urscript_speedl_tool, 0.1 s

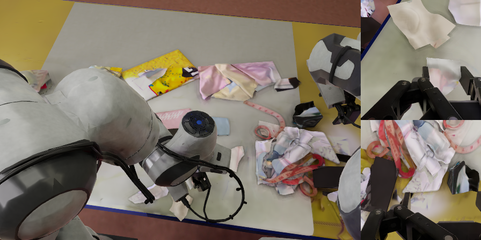R 414 749 477, 0 100 0, -18 0 98, 88. L 37 908 333, 0 100 1, -50 -1 86, 45. Camera 968, 0 86 51, 100 0 0

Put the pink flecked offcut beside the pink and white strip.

speedl(in_tool([0.000, 0.000, 0.000, 0.00, 0.00, 0.00]), a=5) # right
rq_move(1) # right
speedl(in_tool([0.051, 0.132, -0.014, 0.00, 0.00, 0.00]), a=5) # left
rq_move(242) # left
